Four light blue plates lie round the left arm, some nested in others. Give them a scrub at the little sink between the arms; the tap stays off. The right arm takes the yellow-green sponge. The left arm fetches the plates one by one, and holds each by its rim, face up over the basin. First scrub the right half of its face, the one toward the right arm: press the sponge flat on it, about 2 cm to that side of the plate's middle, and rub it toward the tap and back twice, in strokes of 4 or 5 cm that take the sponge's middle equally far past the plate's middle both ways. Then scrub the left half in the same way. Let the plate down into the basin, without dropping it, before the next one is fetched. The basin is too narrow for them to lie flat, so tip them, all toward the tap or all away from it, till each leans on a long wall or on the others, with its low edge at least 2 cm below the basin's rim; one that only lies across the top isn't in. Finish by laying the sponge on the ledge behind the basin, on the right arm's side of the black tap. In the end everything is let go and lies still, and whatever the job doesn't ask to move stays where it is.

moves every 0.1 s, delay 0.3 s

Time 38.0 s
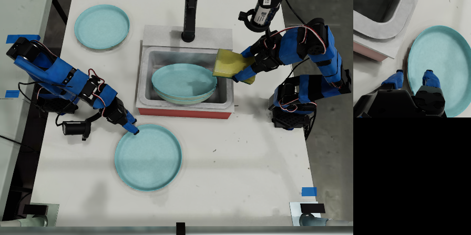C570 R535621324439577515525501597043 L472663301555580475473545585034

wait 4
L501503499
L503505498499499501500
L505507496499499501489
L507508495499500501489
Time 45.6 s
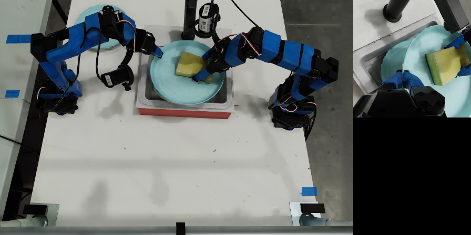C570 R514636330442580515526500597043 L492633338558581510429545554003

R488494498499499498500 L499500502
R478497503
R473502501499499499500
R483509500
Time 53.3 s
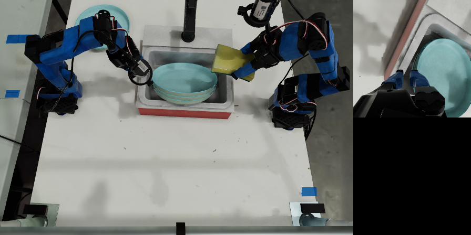C570 R534618324439577515524500597043 L473640337525597504412525460018

L442521539512487499507
L442523536516485500507
L443524534519482502500
L448523531520483504500
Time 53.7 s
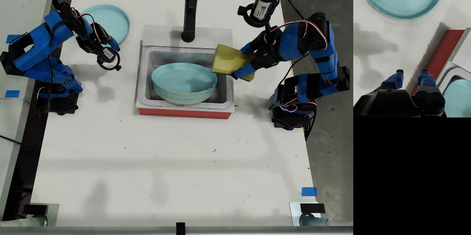C570 R534618324439577515524500597043 L450647353524595520416530456030

L452521528520484508500
L461520521517488508500
L468520516513491508500
L484516512509496505500
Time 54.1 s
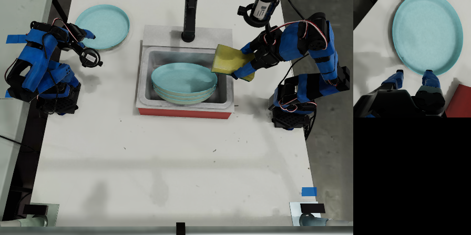C570 R534618324439577515524500597043 L429656367511585552424541449034

L498514509504500502500
L502510505
L501508502498501501500
L501504500
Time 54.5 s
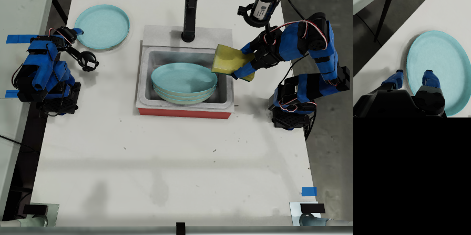C570 R534618324439577515524500597043 L422660374502575566425545451034

L501502499
hold
hold
hold
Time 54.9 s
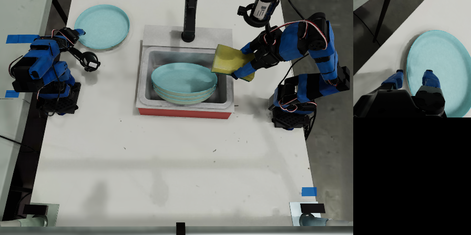C570 R534618324439577515524500597043 L422663375502575566425545451034

L500502502500500500500
L500504505501499499500
L501506508500500499489
L502508509499501499489
L503507508500500499486
L502505507500500499492
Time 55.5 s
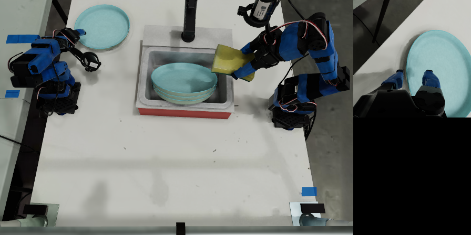C570 R534618324439577515524500597043 L422664376502575566425545451032

L501503506500500500494
L501501504
L501500502501500500483
L500499502501500500484
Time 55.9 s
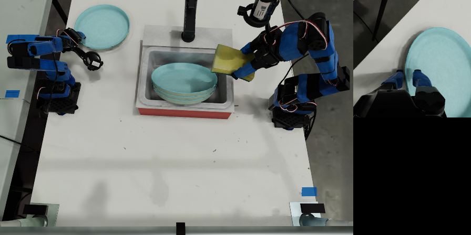C570 R534618324439577515524500597043 L423667378503576565425545451018

L500499502501499500492
hold
hold
hold
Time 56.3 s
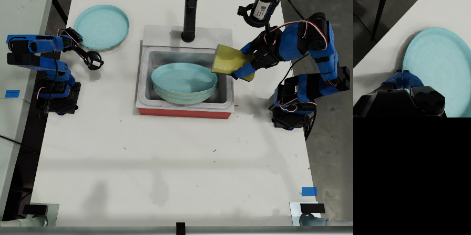C570 R534618324439577515524500597043 L423667379503576565425545452003

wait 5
L500496501
L500492501501500500498
L500487501
L500481501
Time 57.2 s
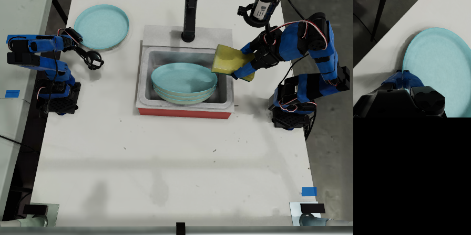C570 R534618324439577515524500597043 L423667379503576565425545452003

L505474500503502499498
L511471498503504498498
L519467494502508498498
L523465490502511497498
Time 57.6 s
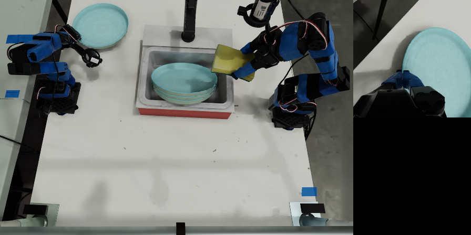C570 R534618324439577515524500597043 L423662378504577563425544451003

L528464485502514497498
L531464481502517497498
L535465478501522498498
L537468475500525498498
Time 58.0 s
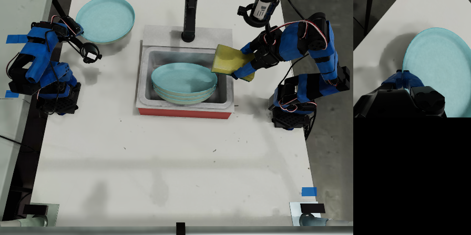C570 R534618324439577515524500597043 L432650373516578561420546462003

R494499498500498499500 L540472473499528499498
R489499496500496498500 L542475471499530500498
R483497496500495500500 L544479470499530500498
R478497496500495500500 L545481470499529501498
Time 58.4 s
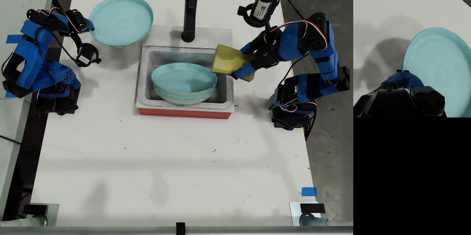C570 R534618324439577515524500597043 L446638365535577554414549486003

R477497495500495500500 L547485470499527501498
R477498494500495500500 L547487471500524500498
R479500494500495499500 L546492474501521499498
R481502495500495499500 L545493476502518498498
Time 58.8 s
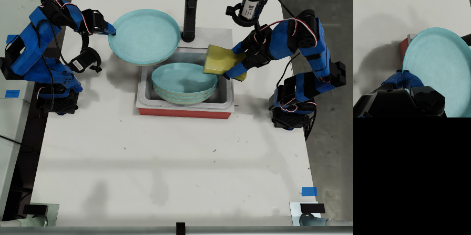C570 R528617324439578513520500598043 L464630353553578533415548522003

R483501495501496500500 L542496480503516496498
R485500495500497501500 L539498483505515495498
R489500497 L531502487506514497498
R493500498 L525504490507513498498
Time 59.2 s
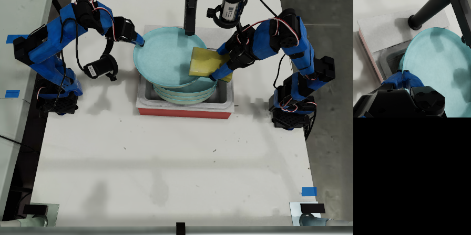C570 R520617322438578510515500599043 L483629343559579516424547544003

R496500498 L514501496505507498498
R498500498 L504498498502502499498
R499500498 L501496499
R499500498 L500496500
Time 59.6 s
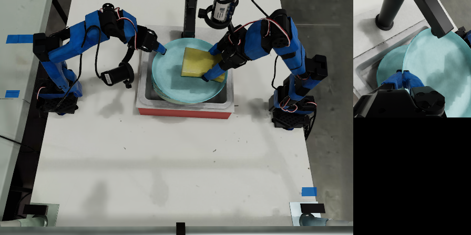C570 R516616322436577509514500599043 L495631339563577511434545561003

R499500498 L500496500
L499497499
L499498500
hold
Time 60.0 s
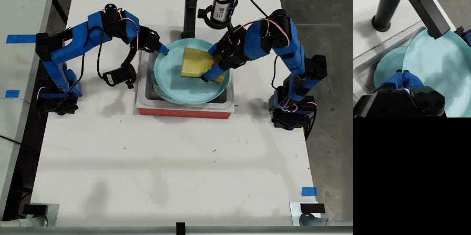C570 R516616322436577509513500599043 L496630339564576511435545561003

hold
hold
hold
R501513502498502496500
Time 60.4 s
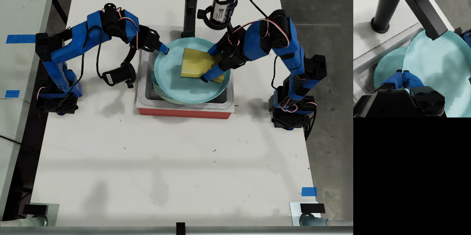C570 R516616322436577509513500599043 L496630339565576512436546562003

R503526504496506493500
R504535504497504493500
R503533502499502497500
R503525501
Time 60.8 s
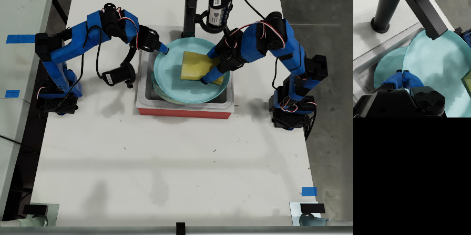C570 R516621322442581508514500599043 L496630339564576511436545562003

R502516500500500500500
R501515498500499500500
R503512512500505498500
R504507527500513498500
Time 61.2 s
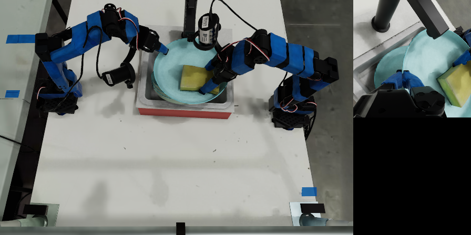C570 R516632322445583507515501599043 L495630339564576511435545562003

R505505536499516498500 L501498499
R505505537499517498500
R501505508499504498500
R499504479500491498500
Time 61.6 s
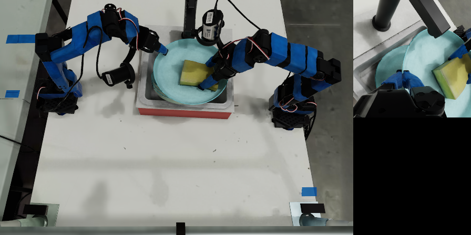C570 R517633327443581513523501597043 L495631339563577511435544562003

R498503467500485499500
R499503464500484499500 L500499502
R502504494500497498500 L500499503
R504504522500510498500 L500499502
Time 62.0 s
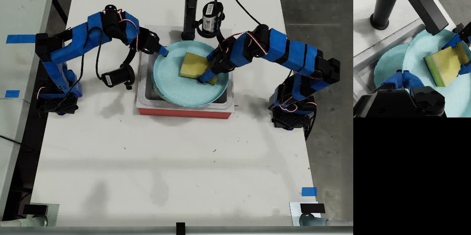C570 R517634328444582514525501597043 L495631338563577510436544563003

R504504536499517498500
R504504538499517499500
R501505508500504498500 L501500498
R499505480500491498500
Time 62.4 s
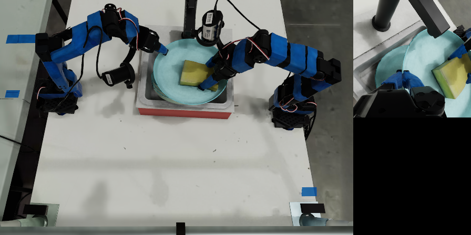C570 R517633328443581514526501597043 L495631339563577512435544562003

R498504467500485498500
R499503464500484498500
R494498481500492499500 L500500502
R488493498 L499500502
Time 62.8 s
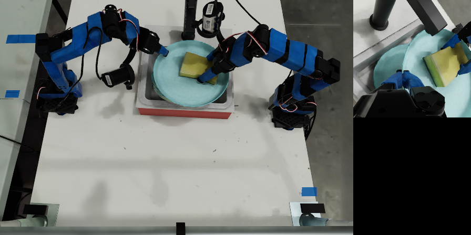C570 R517633326443581512522501597043 L496631337563577510436544563003

R479497503 L500500502
R473502501500499499500
R482509500 L499502499
R493514500
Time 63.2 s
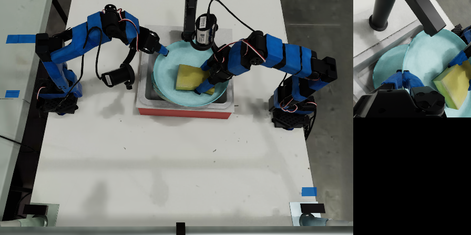C570 R511631322442581508515501599043 L496630338564576511436545563003

R500509514499506499500 L500502500
R503507527499511498500
R504505536500514498500
R504505539499515498500
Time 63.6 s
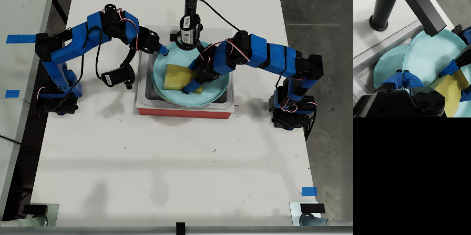C570 R507633323442581508514501599043 L495631338563577511436544563003

R501505509499504497500 L500499498
R499505480500492498500
R499504480500492499500
R500504477500491499500
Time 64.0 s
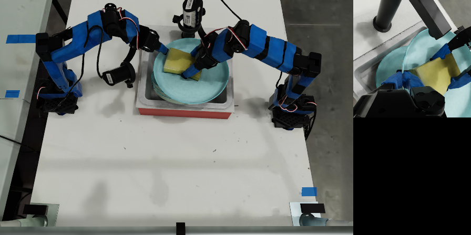C570 R507633334443581516529501596043 L495631339563577512435544562003

R500504471500489498500 L499499502
R501504492500497498500 L500500502
R503505522499509498500 L500500502
R503505522499509498500
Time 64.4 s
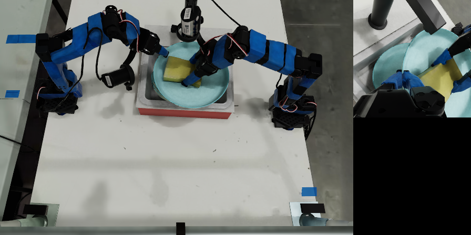C570 R507633326442581510519501598043 L496631337563577510436544563003

R503505525500510498500
R503505531500512498500 L500500498
R502505510500504498500 L500500498
R499505480500492498500
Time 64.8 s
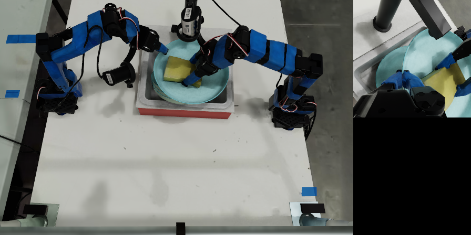C570 R507633329443581512523501597043 L495631339563577512435544562003

R500505479500492498500
R500504476500491498500
R500505472500489498500 L500500503
R500505478500491498500 L500500502
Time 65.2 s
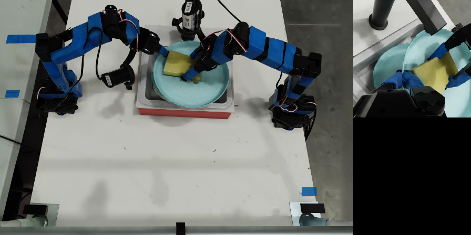C570 R507633330443581513524501597043 L496631337563577510436544563003

R503494494500498498500 L500500502
R504483504500502499500
R507474504
R510471503 L500503499
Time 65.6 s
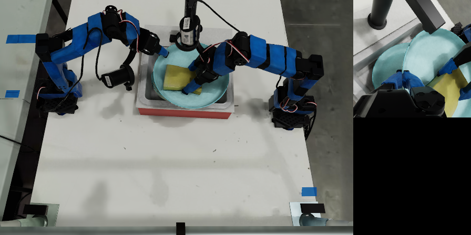C570 R507633322442581507514501599043 L496631337563577510436544563003

R506482502 L500503499
R501495503 L500503499
R500502503 L500502499
R501501502 L500502499
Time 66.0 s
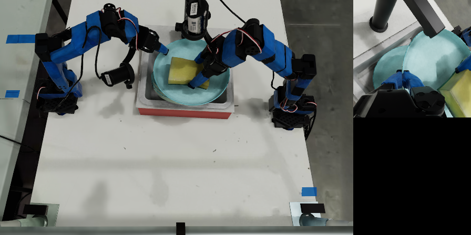C570 R510624322442581507514501599043 L496630338564576511436545563003

R501500502
R501500502
hold
hold
hold
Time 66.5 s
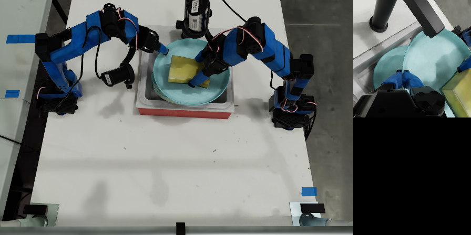C570 R510624322442581507514501599043 L496630338564576511436545563003

hold
hold
hold
hold
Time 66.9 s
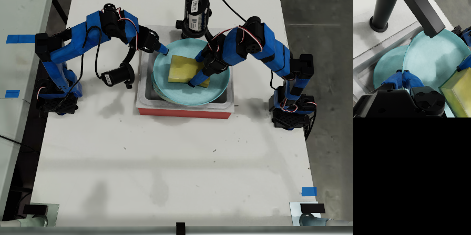C570 R510624322443582508515501599043 L496630338564576511436545563003

R506498501
R512497501500500499500
R518493501500501499500 L497502496493494502498
R520492501 L494504491486488504498
R524493502501502500500 L491507489481481507498
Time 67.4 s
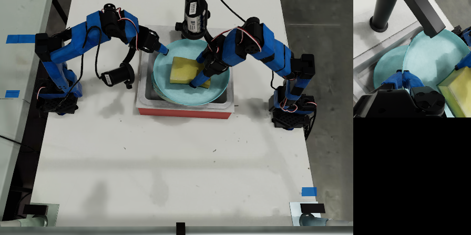C570 R511625322446584508515501599043 L496630338564576511436545563003

R526492502 L489508488478477509498
R527492502501502503500 L489508489478474510498
R527493502501503504500 L490508488479473510498
R524493502501503505500 L492509489482473510498
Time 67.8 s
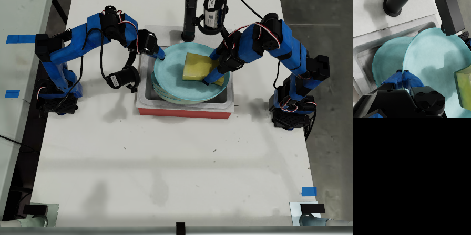C570 R519622323446584509518501598043 L493632336557582508421551535003

R521492502502503506500 L493511490485474511498
R517494502502502506500 L495514495490480511498
R514495501502502505500 L496516499494485512498
R508498500501501503500 L498513500497492509498
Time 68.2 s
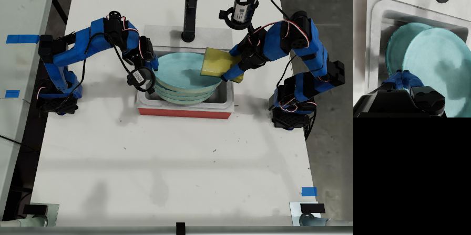C570 R530619324442580513522500597043 L489637331539592502410539479003

R504499500 L500509499499498505498
L500505499
L500503500
L499503499500500502498
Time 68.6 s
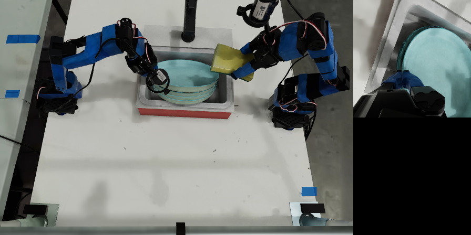C570 R534618324439578515524500597043 L488643331527596501410525465003

L500504499
L500503500500501501514
L500501500500500501511
L500501499500500501508
hold
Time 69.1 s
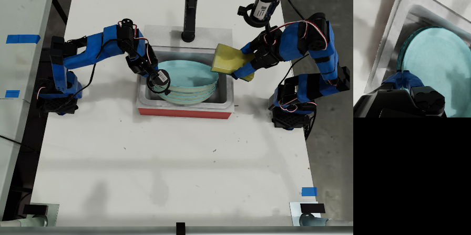C570 R534618324438577515524500597043 L488643331527596501410525465004

hold
hold
hold
hold
